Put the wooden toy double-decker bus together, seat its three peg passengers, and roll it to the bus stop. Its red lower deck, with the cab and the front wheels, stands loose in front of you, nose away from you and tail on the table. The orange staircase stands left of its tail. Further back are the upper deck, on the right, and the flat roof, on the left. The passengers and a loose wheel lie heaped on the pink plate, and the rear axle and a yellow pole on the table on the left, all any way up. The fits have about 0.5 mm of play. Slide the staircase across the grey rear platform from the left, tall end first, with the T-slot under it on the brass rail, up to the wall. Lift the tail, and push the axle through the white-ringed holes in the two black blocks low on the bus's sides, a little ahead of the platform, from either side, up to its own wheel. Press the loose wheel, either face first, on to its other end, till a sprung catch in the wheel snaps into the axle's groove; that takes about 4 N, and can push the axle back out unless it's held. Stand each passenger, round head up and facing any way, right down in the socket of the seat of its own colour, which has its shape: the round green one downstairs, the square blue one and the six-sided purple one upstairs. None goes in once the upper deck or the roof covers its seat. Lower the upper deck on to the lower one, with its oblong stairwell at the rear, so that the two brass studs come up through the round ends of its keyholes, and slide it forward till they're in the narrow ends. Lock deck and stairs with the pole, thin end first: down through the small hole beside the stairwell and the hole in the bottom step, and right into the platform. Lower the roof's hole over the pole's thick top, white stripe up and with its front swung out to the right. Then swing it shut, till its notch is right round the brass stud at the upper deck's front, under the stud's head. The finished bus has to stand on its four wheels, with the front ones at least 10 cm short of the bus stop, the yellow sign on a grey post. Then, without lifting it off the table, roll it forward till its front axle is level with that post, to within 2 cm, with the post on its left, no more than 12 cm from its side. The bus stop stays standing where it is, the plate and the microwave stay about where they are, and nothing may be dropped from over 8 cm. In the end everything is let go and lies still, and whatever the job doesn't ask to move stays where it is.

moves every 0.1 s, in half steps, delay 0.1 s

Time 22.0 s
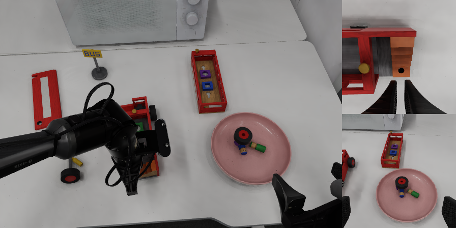C557 R556605293479549585598506521100 L480651313502599510520509403007

R434464549505476518500 L440464497495478482500
R434464553505478522500 L442466497497478480500
R433462557507480524500 L444468496499478480500
R437464565505486526460 L446468498501478478540
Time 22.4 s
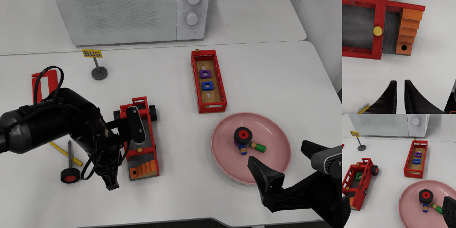C557 R545602300462546581593516534100 L471645312511599507533503406007

R443470572503492526460 L448470496503478478540
R449474576501496526475 L448470494503478478538
R460486580499506526495 L450472494505478478519
R470496587499512524500 L452474494505476480507
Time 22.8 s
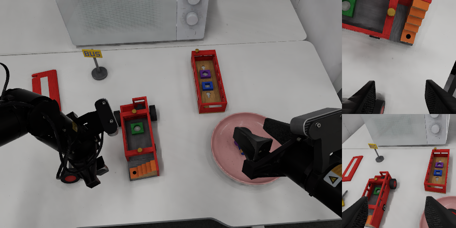C557 R536599311452541578587529539061 L463639311523597509545498411055

R476502589497514520500 L452476494507476480500
R488522584493520514500 L454478492507476480500
R497536578492522508500 L454480492509476480500
R503542574490524504500 L456480490509476480500
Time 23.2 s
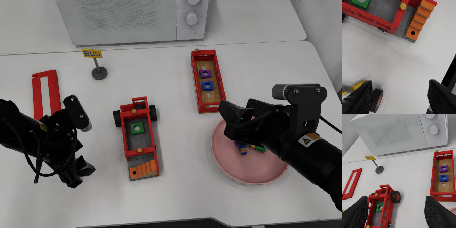C557 R532602324454539580587539530061 L457635310532594515556494417059

R509552568488526499500 L456482490511476482500
R511558561488528497500 L456484490511474482500
R513560557488528495500 L456486492511474484500
R520566547486528489500 L456486490513472485500
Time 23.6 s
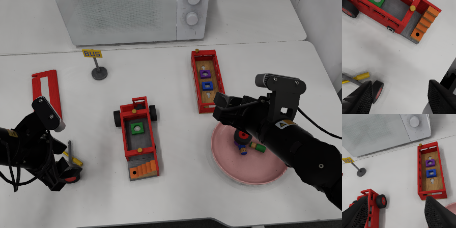C557 R533613335465547581590541515061 L451632308539589524565491425059

R526570539487528483500 L456488490513472485500
R525562531489524483500 L460490490513474487500
R529564523487524481500 L458492490513472487500
R531568517485524479500 L456492490515470487500
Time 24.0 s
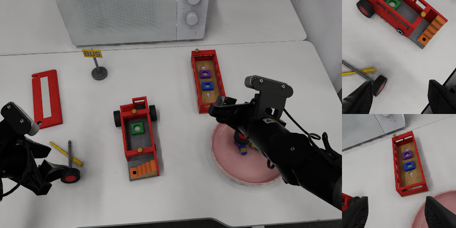C557 R537626340482556581594534497061 L445629306543583535575489434059

R528556511487520481500 L462496490513474489500
R532558503485520477500 L460498490515472489500
R534560500485518475500 L456500488517470489500
R528550499487514479500 L462502490512474491500
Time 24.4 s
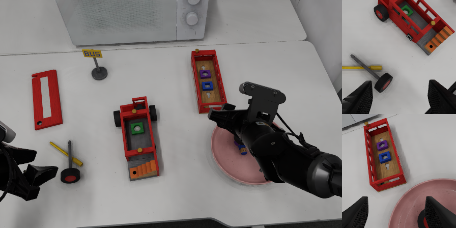C557 R542637341498565576596523483061 L440628304543577547583487445059

R528546495487514479500 L468502493512476493500
R524540493489512481500 L470504493510478494500
R524536493489510481500 L472506493508480496500
R520530493491508484500 L474506493506482498500
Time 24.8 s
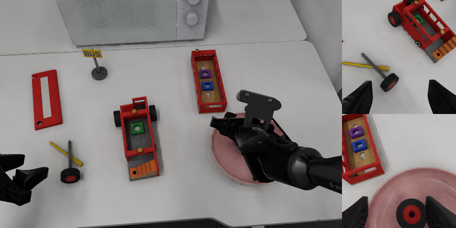C557 R547645339511570571596510474061 L436627303541571557588486455059

R514526495493506488500 L478506495506486498500
R510520498496504490500 L480506495506488498500
R508518500498504494500 L484508495504490500500
R506516500498504494500 L484506495504490500500
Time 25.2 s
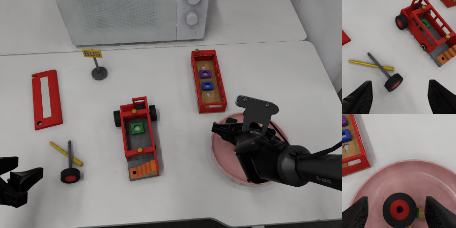C557 R550649338518572567596503471061 L433627302539568562590485460059

R504516500498502494500 L484508495502490500500
R504516498498500494500 L484508495502490500500
R504514500 L486508495502492500500
R504510500 L488508497502492500500
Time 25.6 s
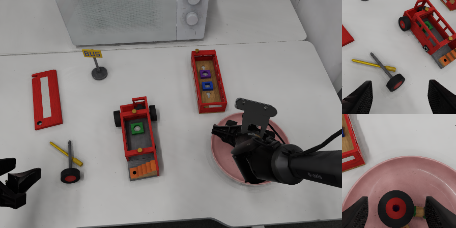C557 R551652337521572566595501469061 L432627302537567564592485463059

R504506498 L490506498
R504504498 L492506498
R504504498 L492508498
R504504498 L492508498
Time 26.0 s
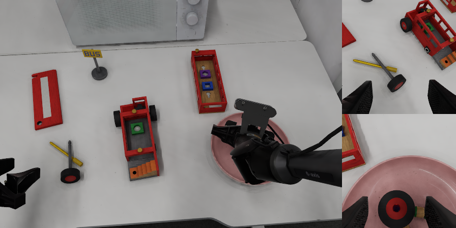C557 R551652338521572566595501469061 L432627302536567565592485464059

R504504498 L494506498
R504504498 L496502498
hold
hold
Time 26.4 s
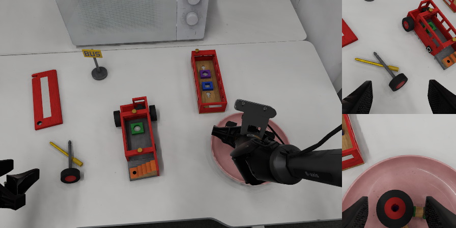C557 R551652337521572566595500470061 L431628302535567566593486465059

hold
hold
R498510502500500498500
R496518502502498496500
R496522502
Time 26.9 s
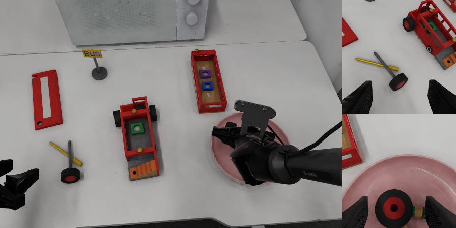C557 R551654337522572566595499470061 L431628302535567566593485465059

R496518502
R496516502
R498516502
R498516500
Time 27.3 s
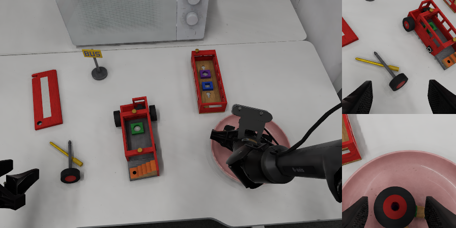C557 R551657338522571566595498470061 L431628302535567566593486465059

R498510500
R500506500
R500504500
hold
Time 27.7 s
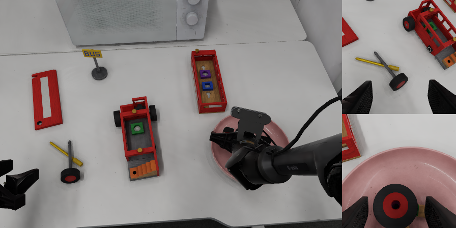C557 R551659337522571566595498470061 L431628302535567566593486465059

hold
hold
hold
R500500500500500500479
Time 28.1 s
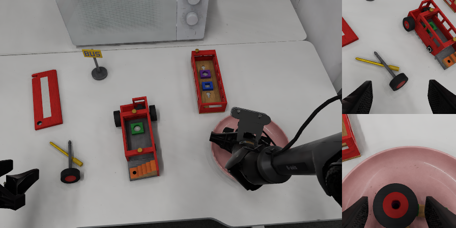C557 R551659337522571567596498470061 L431628302535567566593486465059

R500500500500500500479
R500500500500500500490
R500500500500500500495
R500500500500500500495
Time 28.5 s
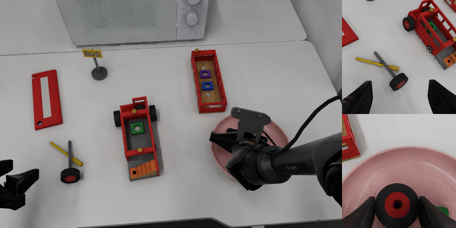C557 R551659337522571567596498470046 L431628302535567566593486465059

R500500500500498500495
R500500500500500500505
hold
hold
hold
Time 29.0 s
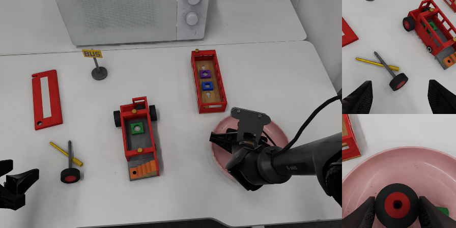C557 R551659337522571567596498471046 L431628302535567566593486465059

R500476500
R498452500
R513444525502504502500
R524448551506508504500
R524462553506508504500
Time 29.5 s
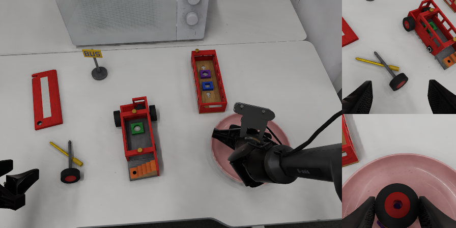C557 R553654339524571566595497469046 L431628302535567566593486465059

R531476557508510504500
R539486562508512504500
R549494570508514504500
R532496553506508502500
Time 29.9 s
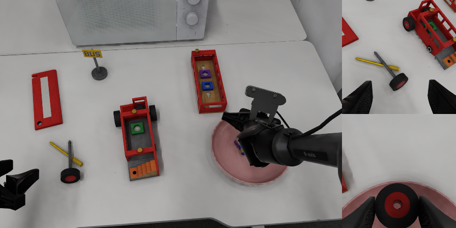C557 R561651349530569566592499460046 L431628302535567566593486465059

R534502550504508502500
R544506552504508502500
R557510561504512502500
R540504546504508502500
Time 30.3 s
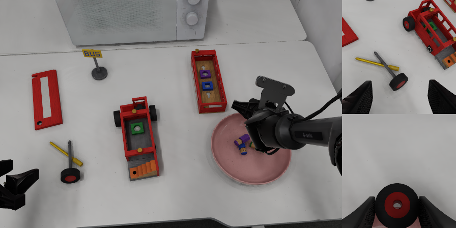C557 R568653355533568565589499455046 L431628302535567566593486465059

R536512540502506502500
R536520536502506504500
R540524536500506504500
R535520534500506502500
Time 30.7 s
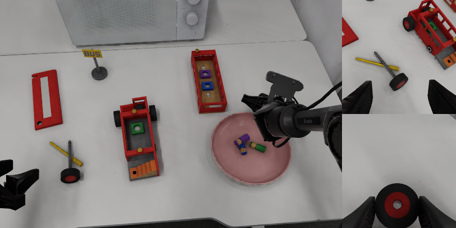C557 R576657360537569563587499450046 L431628302535567566593486465059

R519510525
R507512518
R499514514500500502500
R497516512
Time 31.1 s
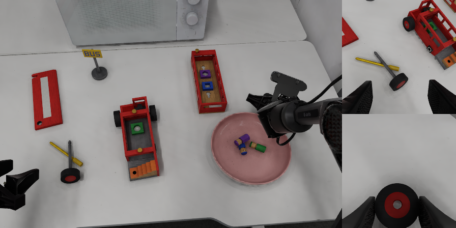C557 R579661362538570561586498448046 L431628302535567566593486465059

R499514512
R499510512502502502500
R501508512
R501508512500500500500
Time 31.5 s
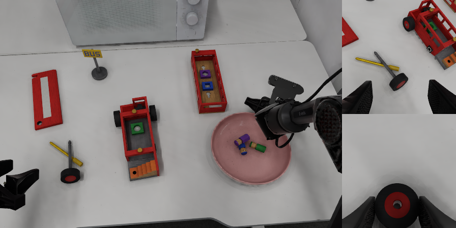C557 R579665362538571559585498448046 L431628302535567566593486465059

R501506512
R501500514
R501494512
R502494510
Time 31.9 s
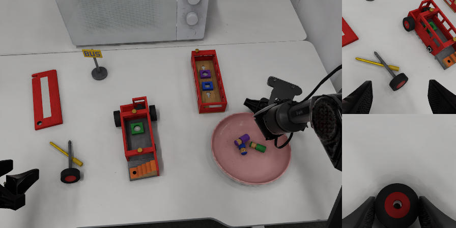C557 R579666362538571559585497448046 L431628302535567566593486465059

R502494510
R502494510
R502494508
R500496506
R500498504
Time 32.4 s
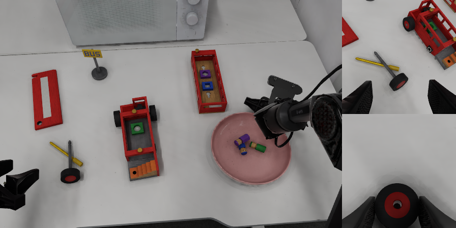C557 R579666363538571559585498448046 L431628302535567566593486465059

hold
hold
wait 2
R498506498
R498510498
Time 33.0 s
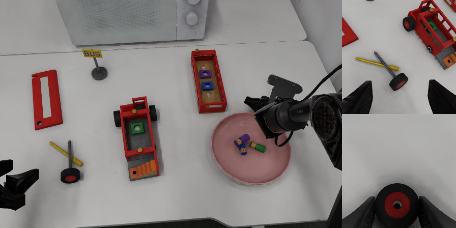C557 R579666363538571559585498448046 L431628302535567566593486465059

R498514498
R498516498
R498510498
R498510496
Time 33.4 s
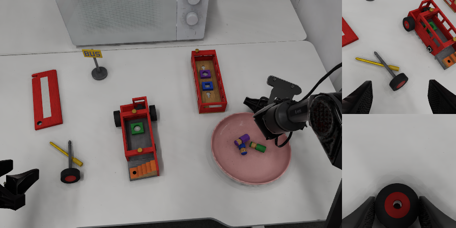C557 R579667364538570560585499448046 L431628302535567566593486465059

R498510494
R498508494
R498508494496500498514
R496510494496500498514
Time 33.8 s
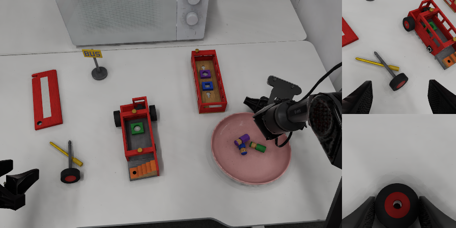C557 R579667364538570560585499447048 L431628302535567566593486465059

R498508494498500500508
R498508494
R496508494
R496506494
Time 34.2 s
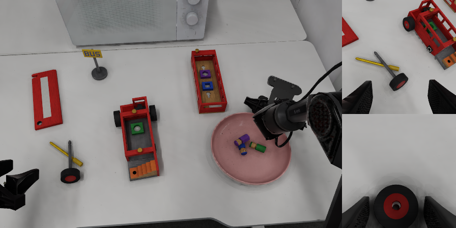C557 R580667364539570560585499447058 L431628302535567566593486465059

R498506496
R498506496
R498504496
R498504496
R498504496
R498504496
R498504496
R498504496
R500502498
R500502498
hold
R500470496502498500500
R502440496506496500500
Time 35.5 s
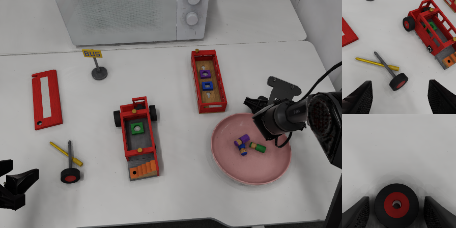C557 R579667364539570560585499447058 L431628302535567566593486465059

R495430488504482504500
R490426490504472510500
R488434489499464512500
R488444489496460510500
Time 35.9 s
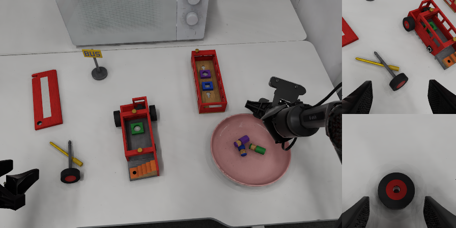C557 R577662359528574561591500458058 L431628302535567566593486465059

R485450487494458506500
R485452487494458506500
R486454489492458502474
R488456489492458500474
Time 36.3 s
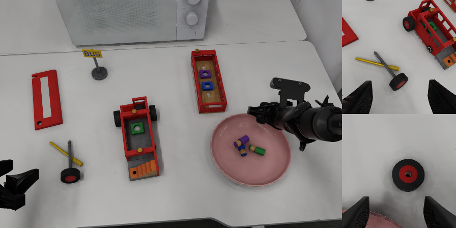C557 R573659353508581558598503481052 L431628302535567566593486465059

R492460490490462498486
R496458492490462494500
R498456496492462492500
R498456498492462490500
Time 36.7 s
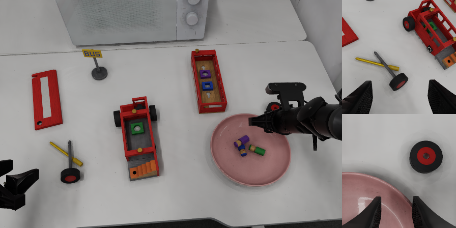C557 R569659347494588547600503506033 L431628302535567566593486465059

R498458500491462488500
R496458502491462486500
R498460502491462486500
R498460502491464484500
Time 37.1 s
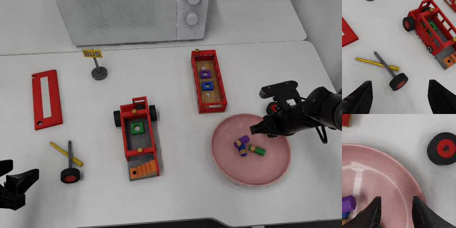C557 R567657341489594531595501531033 L431628302535567566593486465059

R498462504491464484500
R498466504489464481500
R498468504489464479500
R496472504487466479500
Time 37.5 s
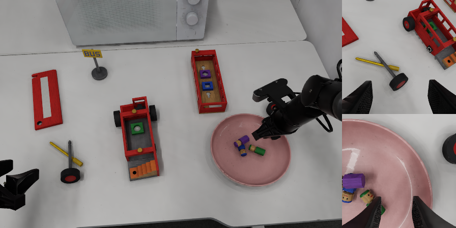C557 R566655338491598519587499549033 L431628302535567566593486465059

R498474504487468477500
R498476506487468477500
R498476506489470475500
R498478506489470475500
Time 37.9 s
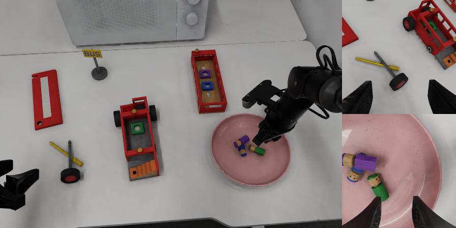C557 R565655335500600505574496567033 L431628302535567566593486465059

R496478506489470475500
R496480506487472475500
R496480508487472475500
R496482508487472473500
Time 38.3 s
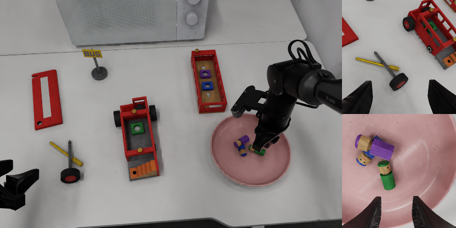C557 R564655332514599493559497581033 L431628302535567566593486465059

R496486508487472473500
R496492508487474475500
R495500514495484484500
R497506520502494492500
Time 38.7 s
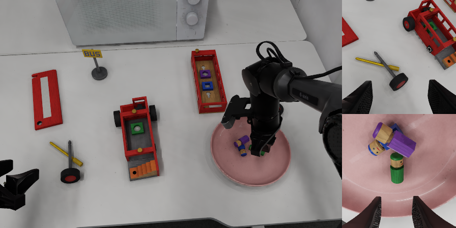C557 R563656329530594484544501590033 L431628302535567566593486465059

R497506524506500498500
R497504526508502500500
R495504528510502502500
R493504530512502503500
